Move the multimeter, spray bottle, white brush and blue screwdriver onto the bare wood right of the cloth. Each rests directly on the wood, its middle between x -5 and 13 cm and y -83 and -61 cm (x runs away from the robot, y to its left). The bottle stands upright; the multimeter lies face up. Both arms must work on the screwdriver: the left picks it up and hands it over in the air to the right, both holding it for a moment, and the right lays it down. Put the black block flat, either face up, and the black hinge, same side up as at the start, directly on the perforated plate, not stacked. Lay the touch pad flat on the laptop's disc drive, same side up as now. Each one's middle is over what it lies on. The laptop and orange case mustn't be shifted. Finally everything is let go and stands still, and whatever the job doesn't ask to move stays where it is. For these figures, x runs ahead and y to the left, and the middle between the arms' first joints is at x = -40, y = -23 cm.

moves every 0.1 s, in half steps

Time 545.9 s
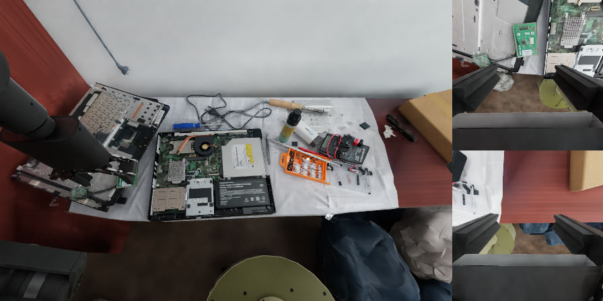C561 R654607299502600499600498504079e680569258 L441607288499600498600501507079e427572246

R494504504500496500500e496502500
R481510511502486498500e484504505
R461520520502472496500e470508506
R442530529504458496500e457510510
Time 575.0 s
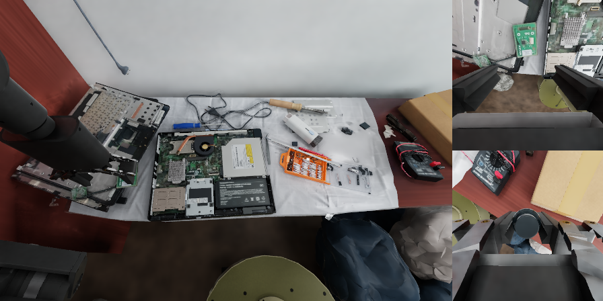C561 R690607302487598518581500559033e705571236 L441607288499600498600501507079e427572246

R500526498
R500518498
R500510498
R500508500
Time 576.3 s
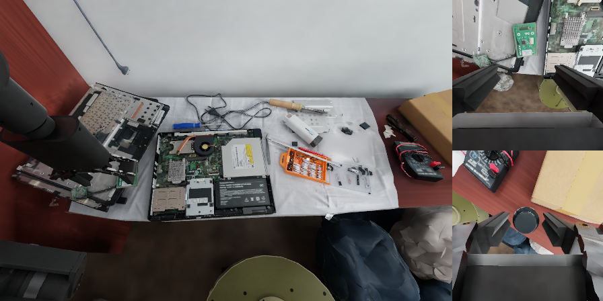C561 R691611301487598517581500559053e705572234 L441607288499600498600501507079e427572246

R502470496
R504456496
R504446496
R494436500502496498500
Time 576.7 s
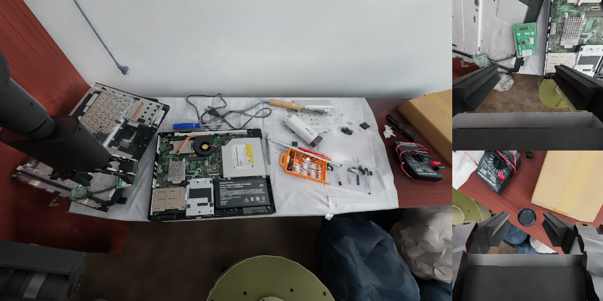C561 R690601301486597518580500559053e707567238 L441607288499600498600501507079e427572246

R486430503504492496500
R490460503502496496500e515468511
R498490502e514484497
hold
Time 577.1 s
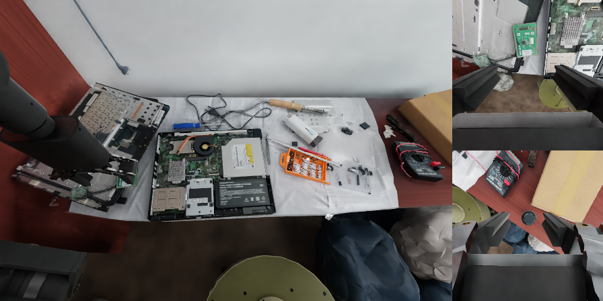C561 R689594301488598518579498561053e709562241 L441607288499600498600501507079e427572246

hold
hold
R494504508500500504500e496504502
R476514527499506510500e481512511
R453528551501512516500e462522526
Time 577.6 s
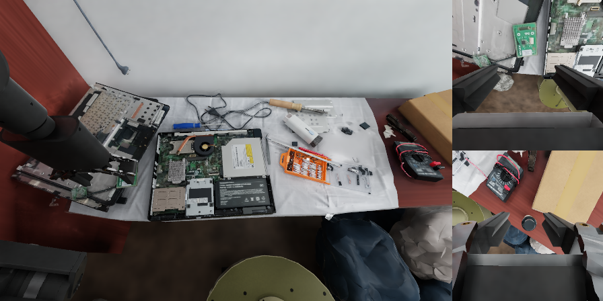C561 R686596305484597519581502559053e706564243 L441607288499600498600501507079e427572246

R428542572499514522500e442532537
R401554586495516526500e421532550
R372560595493516526500e402528558
R346566597491514522500e384520563
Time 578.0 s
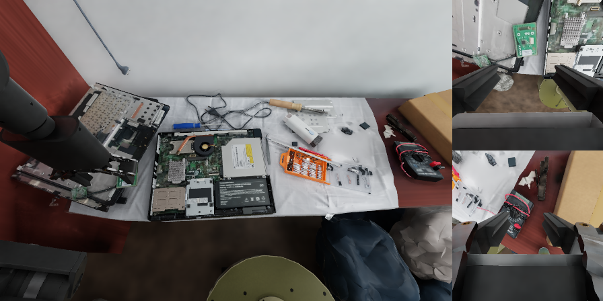C561 R663609324469593518586520547053e687569253 L441607288499600498600501507079e427572246

R323568590489508515500e372506565
R301562577488502507500e360492562
R290552560490496497500e354476558
R291538544497488490500e355464546
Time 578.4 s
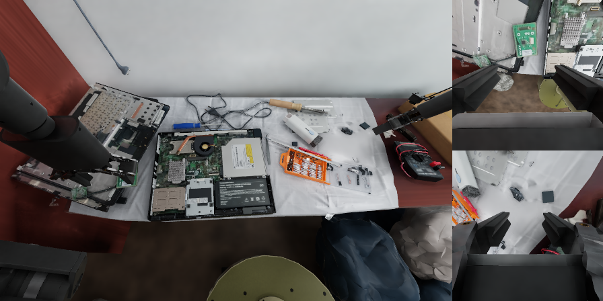C561 R621622339467594510586526545053e658567266 L441607288499600498600501507079e427572246

R300526526503484484500e360454534
R319512516507482478500e369448520
R343502507511480477500e379442511
R370490504515480477500e398446500
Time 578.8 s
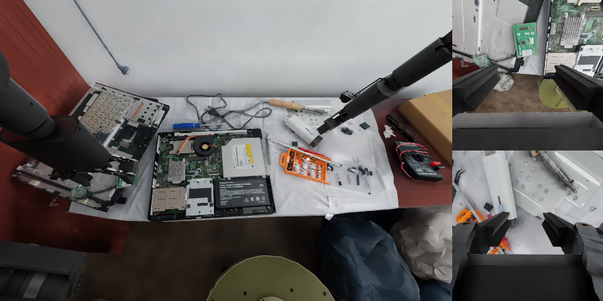C561 R583625342480597512582509557053e631557270 L441607288499600498600501507079e427572246

R398486502515482479500e418454495
R428486500513486485500e442466493
R460490500508492492500e470484494
R486496501e490496497
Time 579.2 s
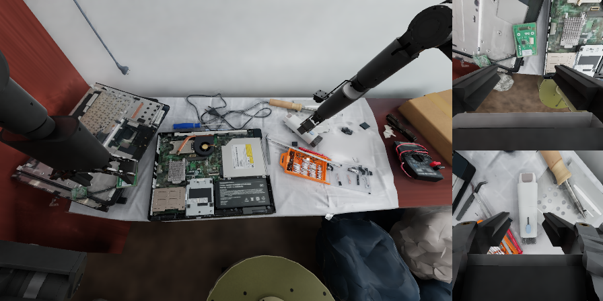C561 R570623342488598518577497564053e620550269 L441607288499600498600501507079e427572246

hold
hold
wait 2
R500510502500498498500
R500522504498496498500
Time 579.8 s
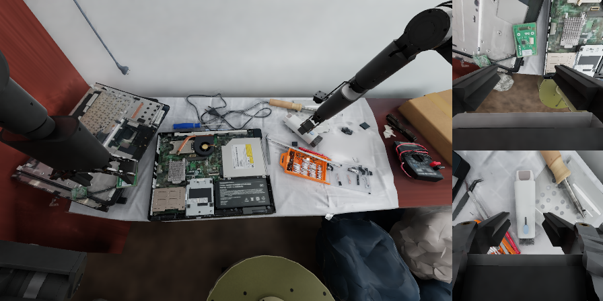C561 R571625343489598518576496564053e620550269 L441607288499600498600501507079e427572246

R502522504498496498500
R498520504
R496524506
R498526506
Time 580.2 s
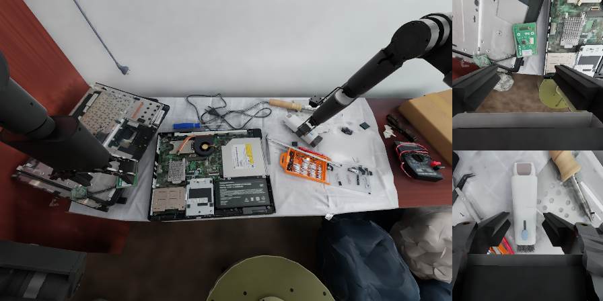C561 R571630344490598518576496565053e618547270 L441607288499600498600501507079e427572246

R498526504
R498516502
R498504502500500500466e502486504
R500500500500500500466e504488504
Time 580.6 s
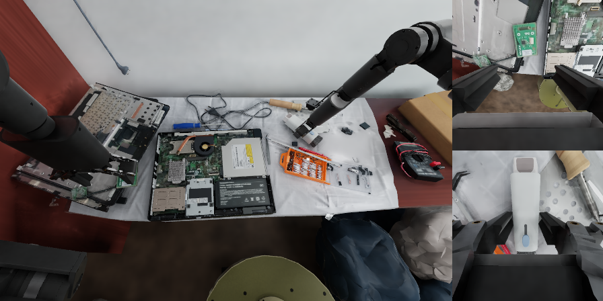C561 R570633344489598517575496566039e618545270 L441607288499600498600501507079e427572246

R500498502500500500477
R500500500500500500484
R500500500500500500484
R500502498500500500484
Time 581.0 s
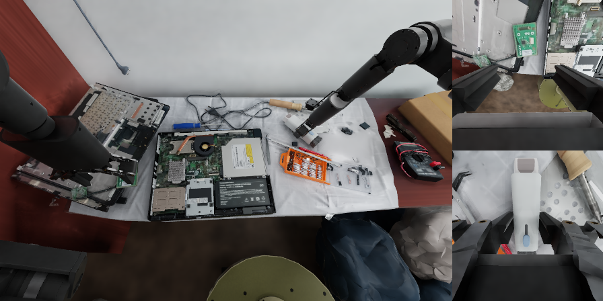C561 R569633344489598518575496566036e618545270 L441607288499600498600501507079e427572246

R500476500
R502458500
R524442495500510500490
R545432489500518500490
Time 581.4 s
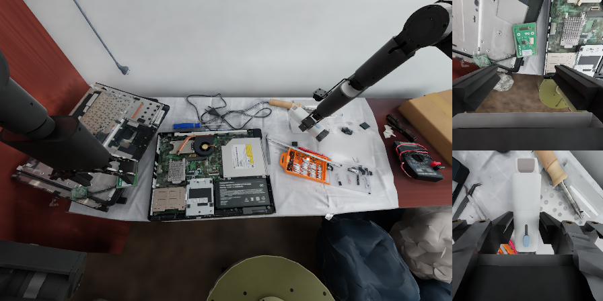C561 R573622344490598519579496561036e622547271 L441607288499600498600501507079e427572246

R561432482498522500490
R569430480500528500490
R541462490500516498490
R510494497
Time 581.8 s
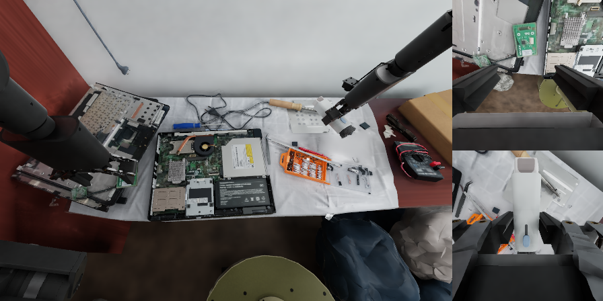C561 R584612341494598519587496549036e629551272 L441607288499600498600501507079e427572246

hold
hold
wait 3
R508502498500500502490e510508499
R534506496496506508490e526522498
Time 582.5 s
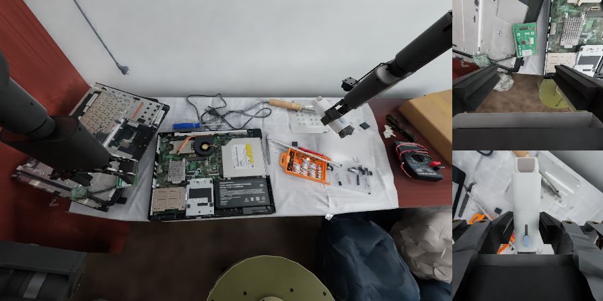C561 R584612341492598519587498549036e631553271 L441607288499600498600501507079e427572246

R570514494491512512490e548538495
R609518490491518512490e571552490
R643518482491522512490e587564479
R674516472493524510490e600568470
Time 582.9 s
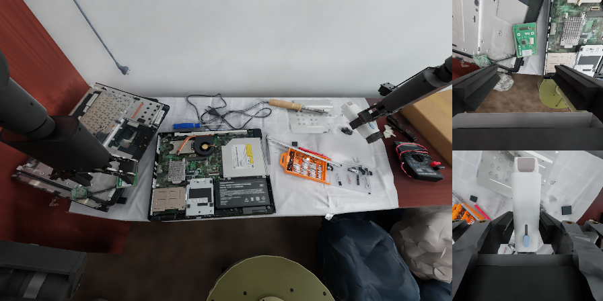C561 R610615338485598515593508537036e646564268 L441607288499600498600501507079e427572246

R697512461498526504490e609566458
R705508448502526498490e611558450
R698498435503524490490e605548446
R682490430503518486490e595532447
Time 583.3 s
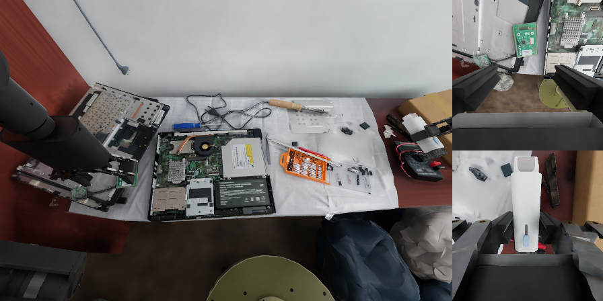C561 R653615326491598518598505520036e668575258 L441607288499600498600501507079e427572246

R650486435505514484490e581522451
R609488444503510484490e560514461
R564492466501504490490e535504478
R523496487e514500493
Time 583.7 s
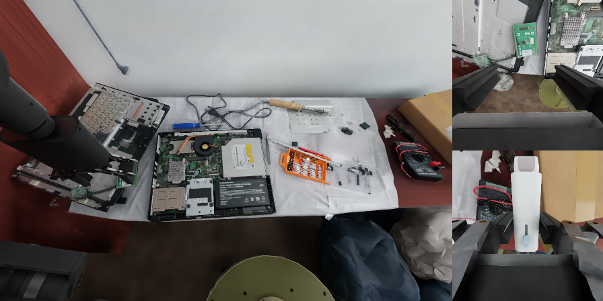C561 R673612317501598520599496514036e680577251 L441607288499600498600501507079e427572246

hold
hold
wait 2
R500512500
R500524500
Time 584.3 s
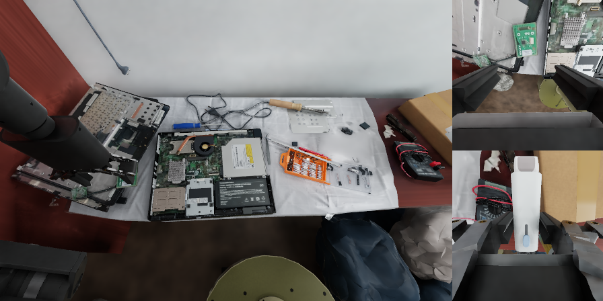C561 R673614317501598520599496514036e680578250 L441607288499600498600501507079e427572246

R500528500
R500526500
R500526500
R500528500
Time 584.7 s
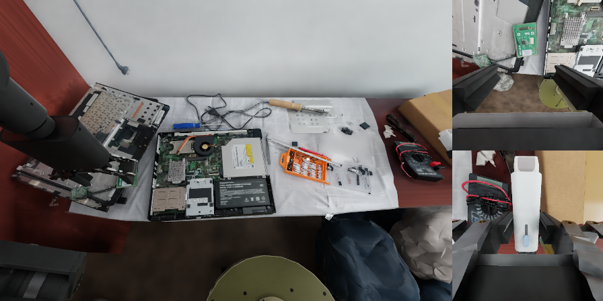C561 R674619317502598520599495514036e680581247 L441607288499600498600501507079e427572246

R500528500
R500526500
R500526500
R500522500
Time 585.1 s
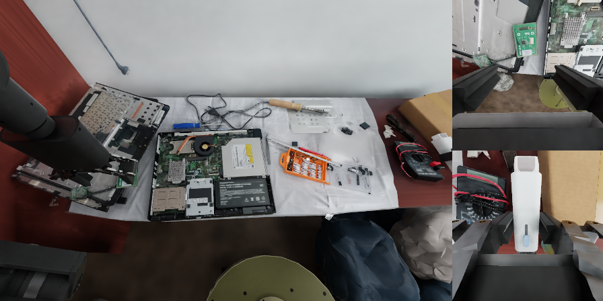C561 R674624317502598520599495514036e679583245 L441607288499600498600501507079e427572246

R498522500
R498526500e509506484
R500526498e511506485
R502518498
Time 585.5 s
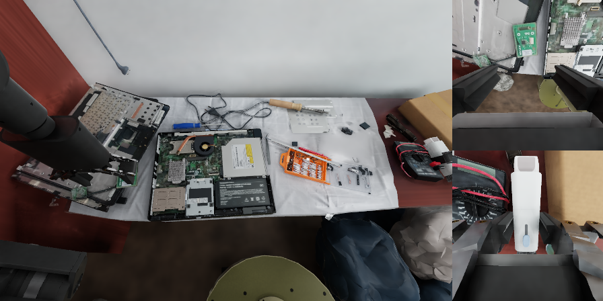C561 R672630317501598520599496515036e680585242 L441607288499600498600501507079e427572246

R500512500
R500510500
R500508500
R500504500500502502514
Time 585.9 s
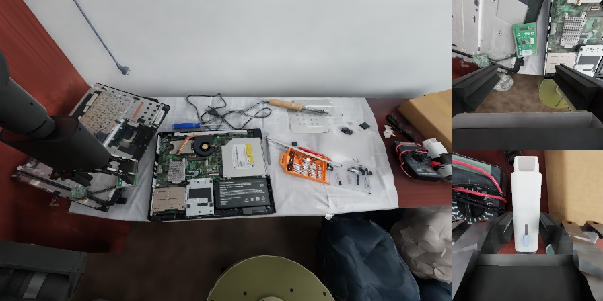C561 R673632317501598520599496514036e680585241 L441607288499600498600501507079e427572246

R500502500500502502511
R500500500500500500510
hold
hold
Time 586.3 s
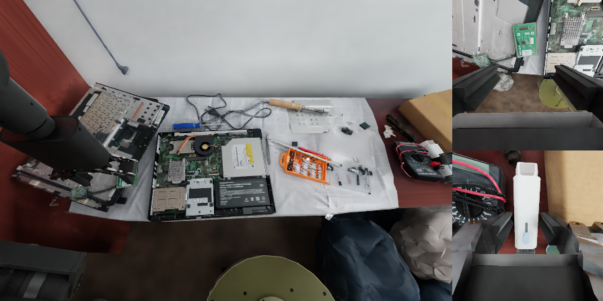C561 R673632317501598520599496514046e680585241 L441607288499600498600501507079e427572246

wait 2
R500484500
R500466500
R498450502
R498438504
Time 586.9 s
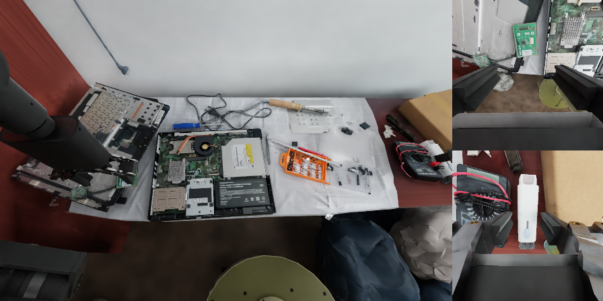C561 R672624317501598520599496514046e680582245 L441607288499600498600501507079e427572246

R481434517498490500494
R464434530494480500494
R477462521498488500495
R494490508
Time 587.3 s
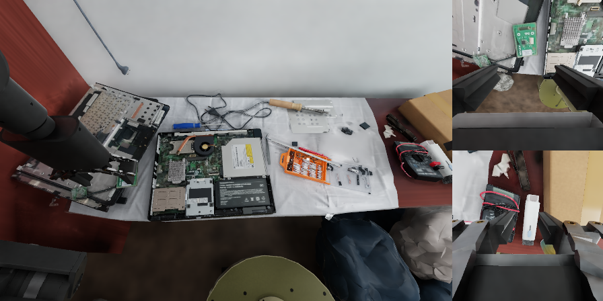C561 R669614321500598519597496522039e679575254 L441607288499600498600501507079e427572246

hold
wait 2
R498500504e498498504
R491502516500500502500e491494510
R482506529498498506500e483490517
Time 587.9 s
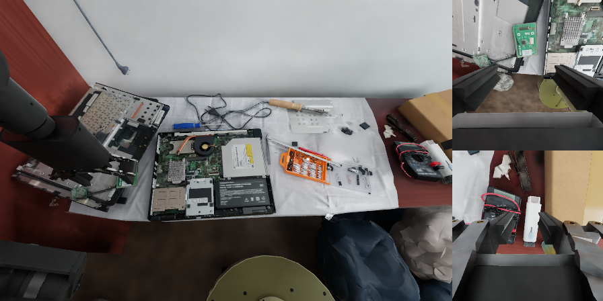C561 R667614323498598518598498522039e678574255 L441607288499600498600501507079e427572246

R475510543498498508500e477486525
R467514552500498508500e470482528
R459516558500496508500e462478532
R450520561498494506500e458472538
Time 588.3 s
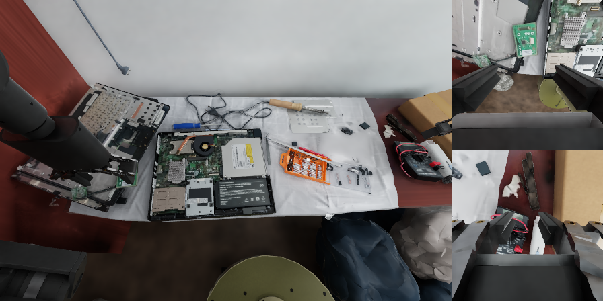C561 R661617333492598516597503524039e672571260 L441607288499600498600501507079e427572246

R444522561496492504500e454466539
R441524557496488504500e452462537
R437524552498486502500e450460535
R435524544498486500500e450458533
